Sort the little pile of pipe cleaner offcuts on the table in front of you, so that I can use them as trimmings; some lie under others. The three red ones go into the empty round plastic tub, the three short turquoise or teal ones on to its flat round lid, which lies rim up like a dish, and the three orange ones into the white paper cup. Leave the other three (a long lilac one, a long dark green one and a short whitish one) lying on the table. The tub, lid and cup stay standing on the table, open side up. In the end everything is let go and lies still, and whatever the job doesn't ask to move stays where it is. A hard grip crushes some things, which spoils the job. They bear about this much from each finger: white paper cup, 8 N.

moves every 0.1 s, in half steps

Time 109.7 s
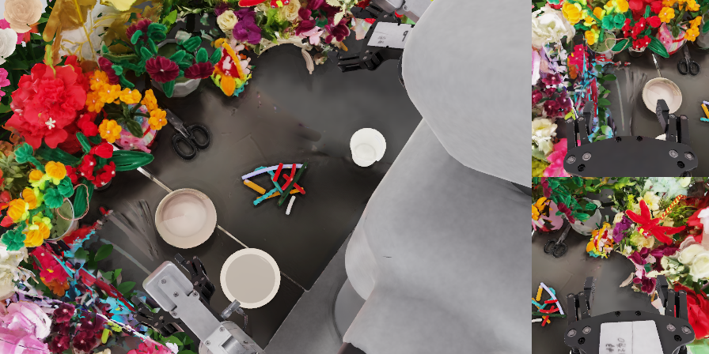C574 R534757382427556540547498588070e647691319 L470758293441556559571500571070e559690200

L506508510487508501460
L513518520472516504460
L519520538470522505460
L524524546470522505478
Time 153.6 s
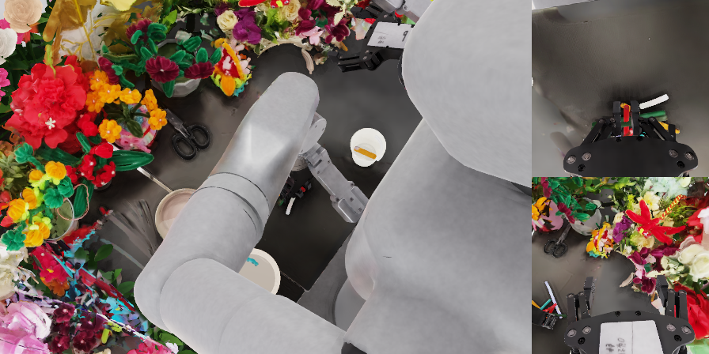C574 R534757382427556540547498588070e647691319 L521811338511599490431500427008e487703283

L501506497500500500495
hold
hold
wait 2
L508498490
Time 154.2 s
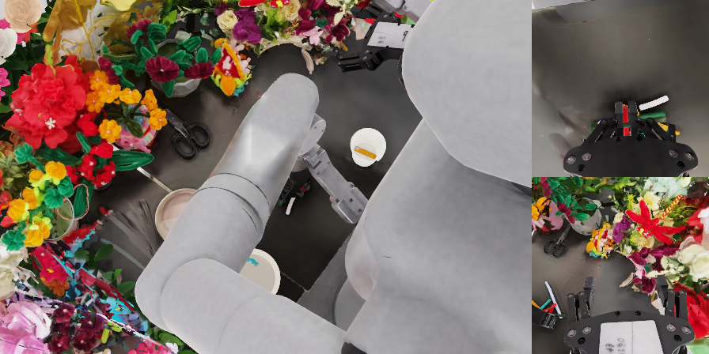C574 R534757382427556540547498588070e647691319 L522812338511599491431501427006e487703283

L514494484
L516494481
L517494482
L519494481
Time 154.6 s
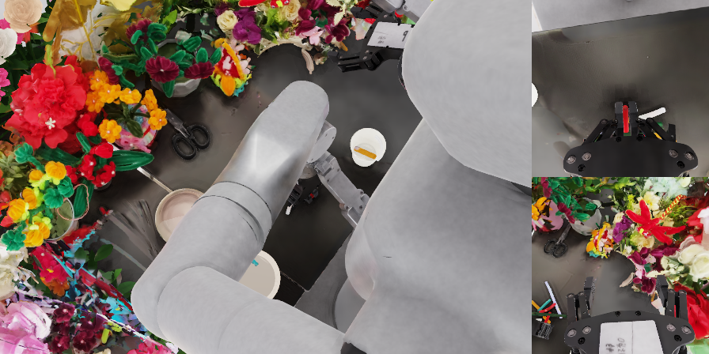C574 R534757382427556540547498588070e647691319 L525811335511599490431501427006e486704281

L517494482
L509488488
L501482494
L506466494
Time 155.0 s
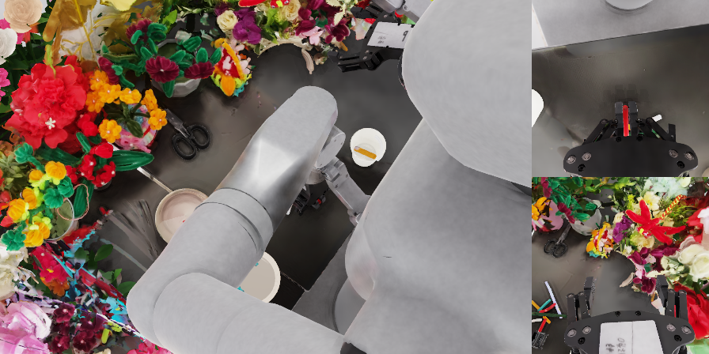C574 R534757382427556540547498588070e647691319 L527808332511599490431500428006e485704279

L503474498
L503488501
L502498499
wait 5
L476492496499488503500
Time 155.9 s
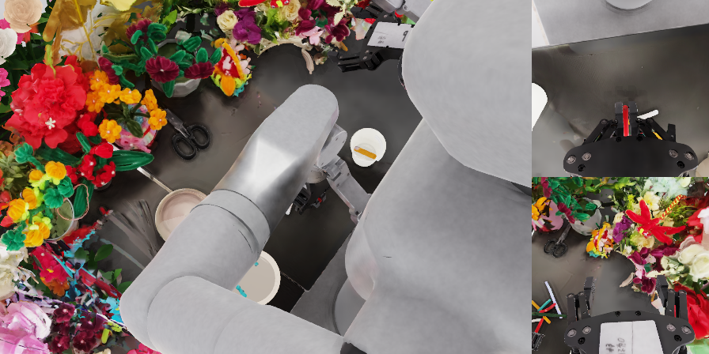C574 R534757382427556540547498588070e647691319 L527805332511599490432500426006e483703277

L451484493500476504500
L428480493501474506500
L420480493501478506500
L421480495501480506500e456468478
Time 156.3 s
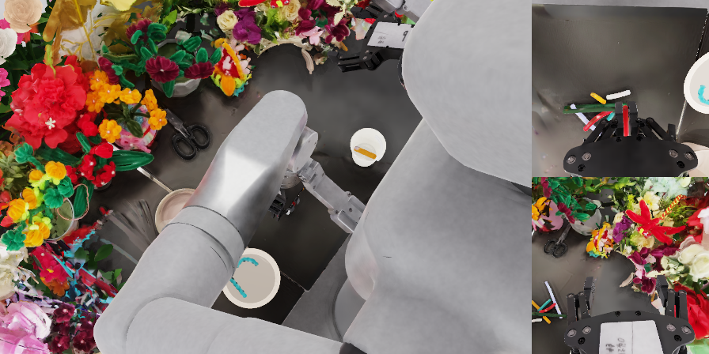C574 R534757382427556540547498588070e647691319 L515802329509599492445498417006e477701271

L447486498502486503500e468470494
L442490498501488506500
L434492492501484506500
L418492492503480508500
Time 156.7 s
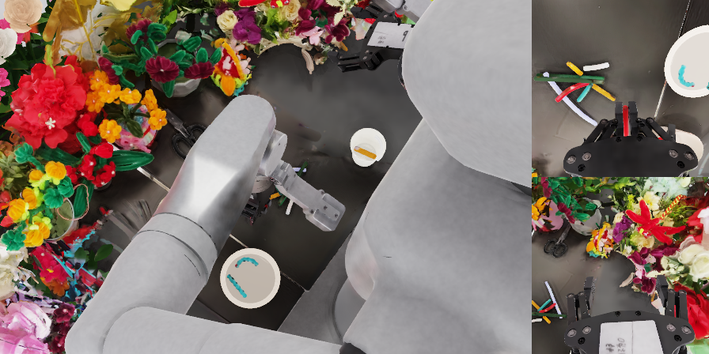C574 R534757382427556540547498588070e647691319 L503800328507600494454497411006e471696268

L447492498502486503500
L447496498502486503500e480478491
L434498496503484505500e478474488
L412500491503482508500
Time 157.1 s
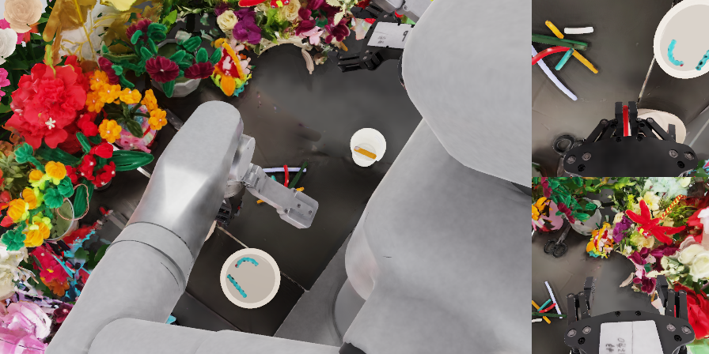C574 R534757382427556540547498588070e647691319 L492800327505600496463498407006e468693265

L442500494500486504500
L447504495502486503500
L447508498502486503500
L439512493500484504500
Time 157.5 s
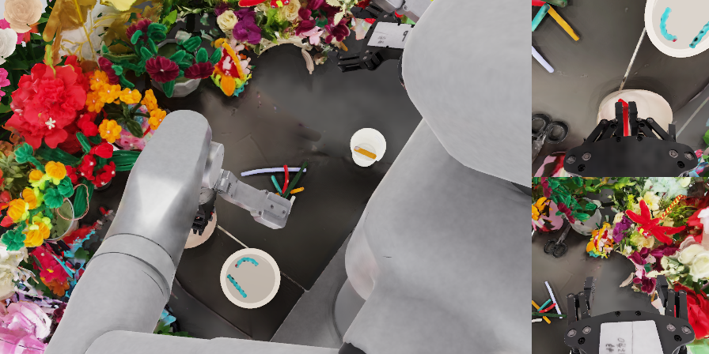C574 R534757382427556540547498588070e647691319 L482801325504600497472498404006e466691262

L453508496502486503500
L465506496502490503500
L479514497502490503500
L489518502502490503500
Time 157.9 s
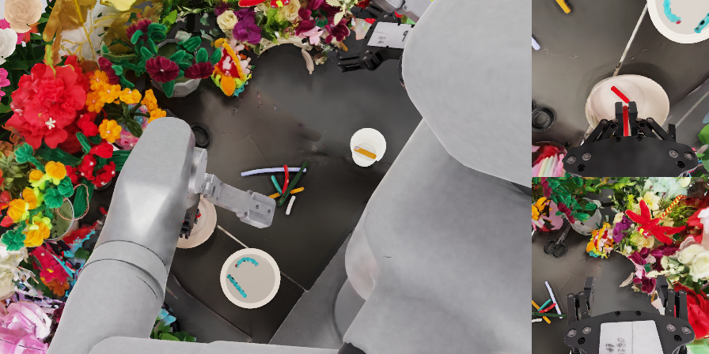C574 R534757382427556540547498588070e647691319 L477803324502600499479499402006e466692261

L494518501501490502500
L495514503501490502500
L495514503501492502500
L497514502501492502500
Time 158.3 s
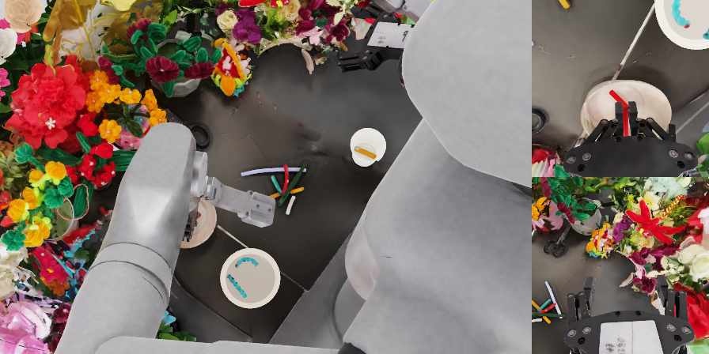C574 R534757382427556540547498588070e647691319 L477806324501600499485499401006e467694261

L495512503501492502500
L495508503501494502500
L496504505501496502515
L498502504501498502515
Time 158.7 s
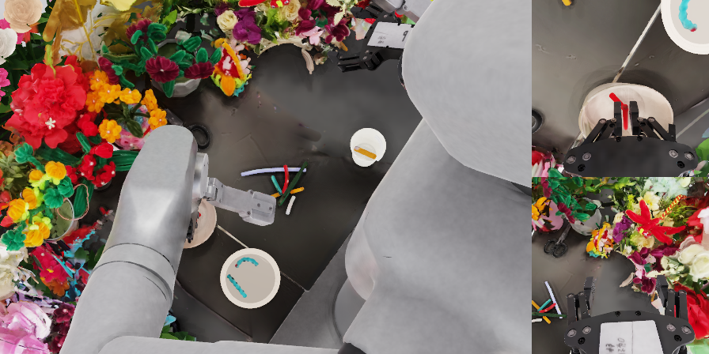C574 R534757382427556540547498588070e647691319 L477808324501600499488500401014e468695261

L497500502501500502511
L495500503
L497500502
L496500500
L497498502
hold
L501472502500494500500
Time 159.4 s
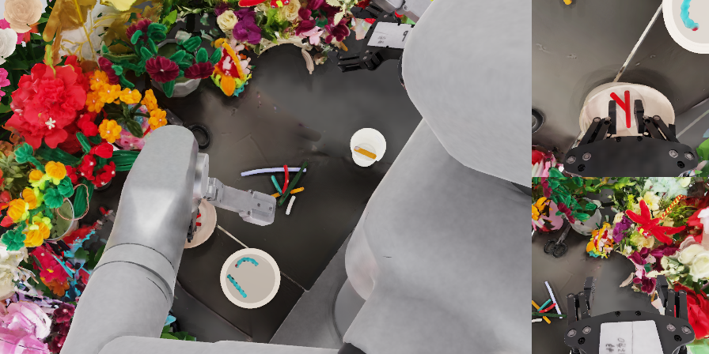C574 R534757382427556540547498588070e647691319 L477807324500600499488500401020e468695261

L504444502500488500500
L531452516502488499500
L559474522502490499500
L578488523501492497500
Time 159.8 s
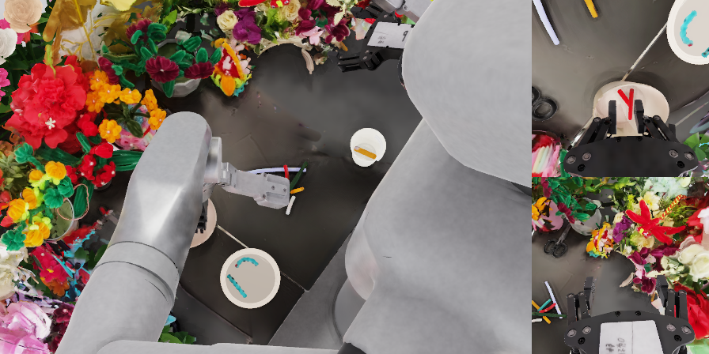C574 R534757382427556540547498588070e647691319 L481800326500600500497500400020e467693260

L582494522501492497509
L580496523502492499509
L580498523502492499506
L553500514
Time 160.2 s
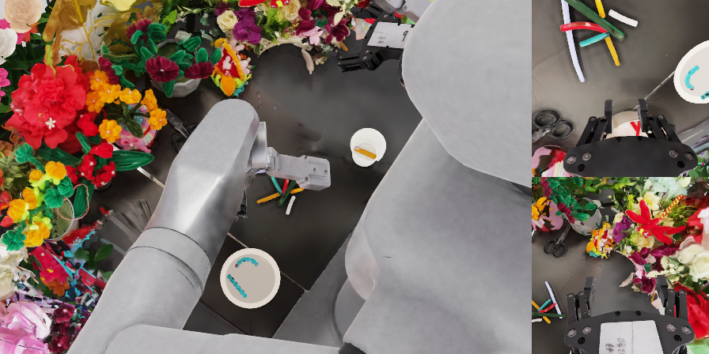C574 R534757382427556540547498588070e647691319 L497799331500600501504501400028e472698265

L553500514499496498495e512502530
L562500516497494499495e516504537
L575500522500494500500
L550502512
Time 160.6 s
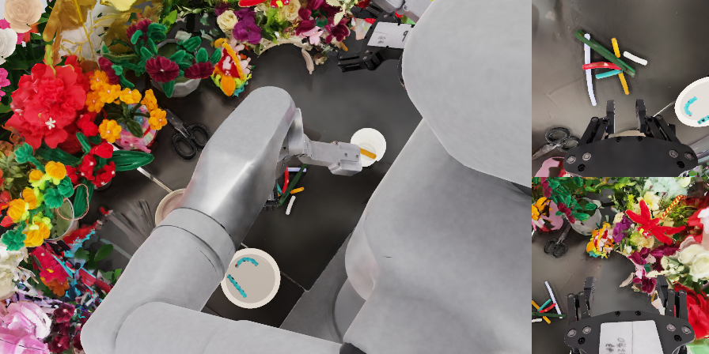C574 R534757382427556540547498588070e647691319 L508799335500600500509500400024e476700271

L550506509499496498500
L550508512500494500500
L557508512499496498500
L546508509499496498500e520504528
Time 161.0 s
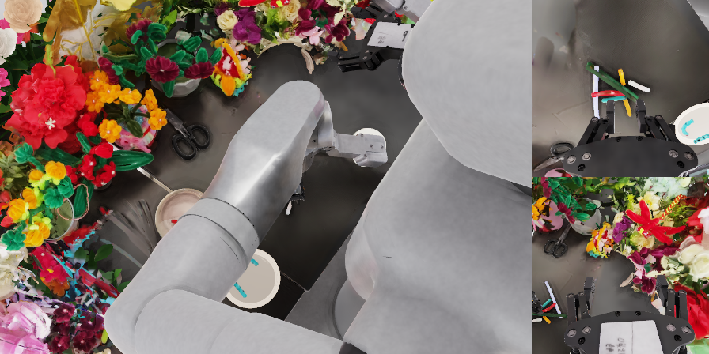C574 R534757382427556540547498588070e647691319 L518800337501600500513500401024e480702275

L535506507e515500524
L522508505499498503500
L517512504498496501500
L517514501500496500500
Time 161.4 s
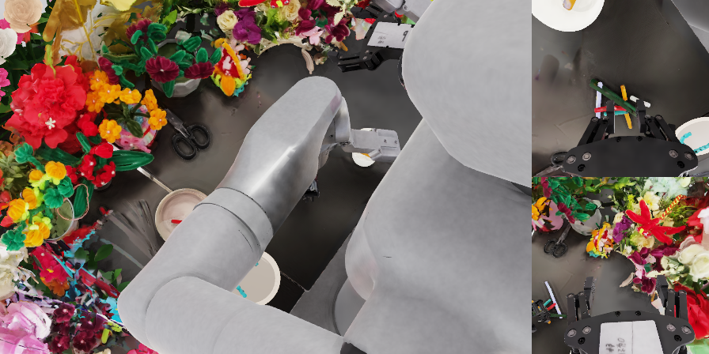C574 R534757382427556540547498588070e647691319 L522802339500600500515500401024e483703278

L514510500500496500500
L513508502500496500500
L514508503
L514510503500496500500
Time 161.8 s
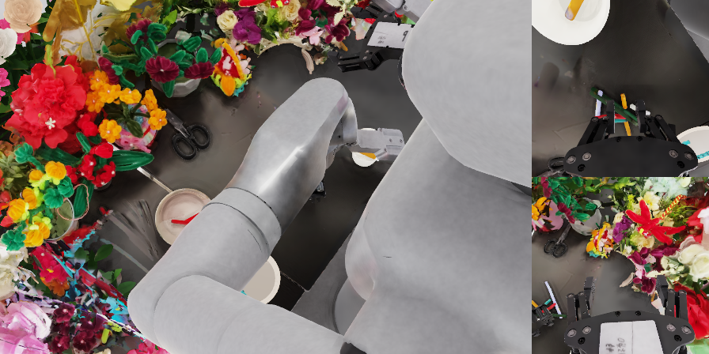C574 R534757382427556540547498588070e647691319 L524804339500600500518500402024e485705278

L511506503
L506502501
hold
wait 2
L501522502
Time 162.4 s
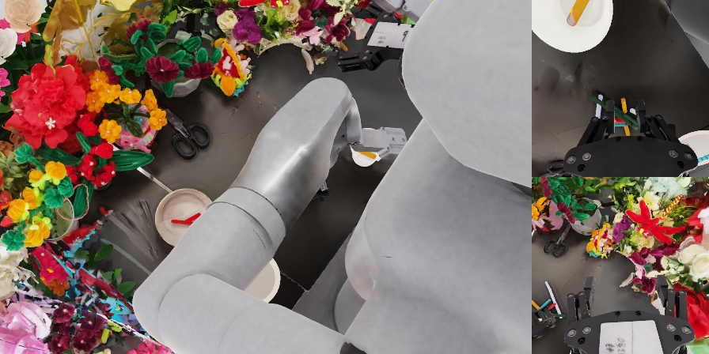C574 R534757382427556540547498588070e647691319 L525805340500600500519500402024e487705279

L500544500
L501542494
L501530494
L502518499
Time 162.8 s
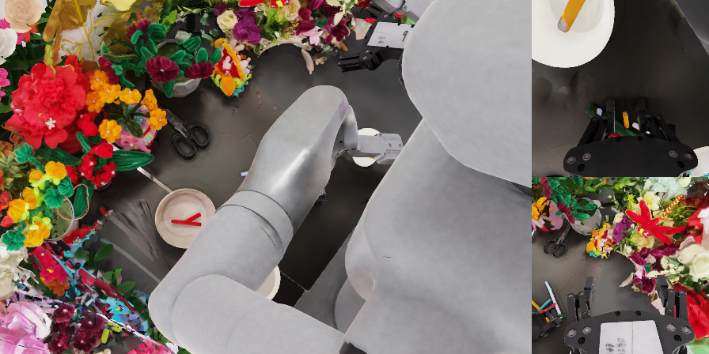C574 R534757382427556540547498588070e647691319 L525812339500600500519500402024e490708279

L502512499
L493506497
L482502494
L474500492
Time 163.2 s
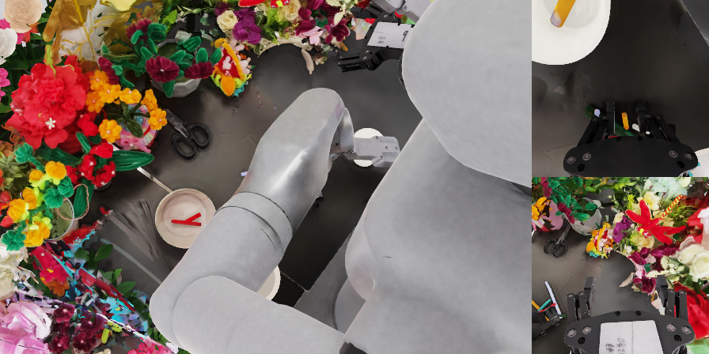C574 R534757382427556540547498588070e647691319 L523813339500600500519500402024e490708278

L474498495e491504482
L485500498e498506485
L498504497
L501508497499500498482
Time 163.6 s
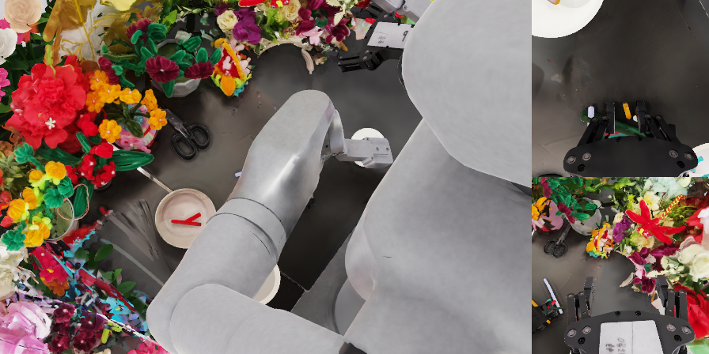C574 R534757382427556540547498588070e647691319 L521813338500600500519500402020e490708277

L499508498499500498482
L502506499500500500488
hold
hold
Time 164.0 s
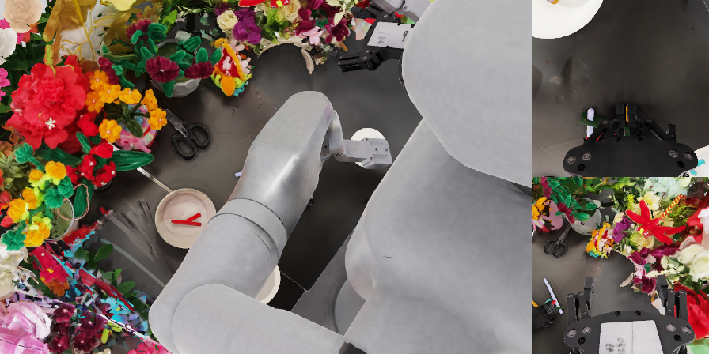C574 R534757382427556540547498588070e647691319 L521814339500600500519500402004e490709277

hold
L501500497500500500507
L500490500
L500480500
L501468502
